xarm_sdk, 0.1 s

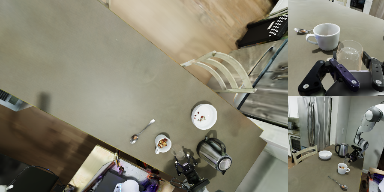R 393 -109 64, 44 82 -35, 88 -47 0, 61. Camera 576 465 771, -1 -24 -97, 57 -80 19
arm.set_servo_cartesian([393.3, -108.8, 64.0, -179.9, -69.3, 61.6])
arm.set_gripper_position(590)

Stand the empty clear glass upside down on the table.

arm.set_servo_cartesian([392.9, -116.9, 59.4, -179.2, -69.0, 59.4])
arm.set_gripper_position(203)
